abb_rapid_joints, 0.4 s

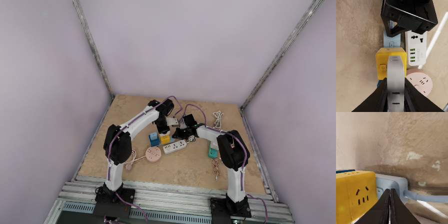R joints 30 122 79 -18 -31 27, 378 16 41, 10 66 -75, 23 -75 -62, 0. L joints -31 115 105 -73 7 37, 347 79 149, 6 -16 -98, -93 -38 1, 16. Camera -90 42 871, 64 3 -77, 9 -100 3
T_ROB_R: MoveAbsJ [30.2,122.1,79.3,-17.8,-30.9,27.4], vmax, fine, tool0;
T_ROB_R: g_MoveTo 0.0;
T_ROB_L: MoveAbsJ [-30.8,114.8,105.0,-72.7,6.6,36.9], vmax, fine, tool0;
T_ROB_L: g_MoveTo 16.1;

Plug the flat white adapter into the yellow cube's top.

T_ROB_R: MoveAbsJ [30.6,122.7,78.7,-19.4,-29.5,27.7], vmax, fine, tool0;
T_ROB_L: MoveAbsJ [-30.8,115.9,103.4,-71.3,6.7,36.7], vmax, fine, tool0;
T_ROB_L: g_MoveTo 0.0;
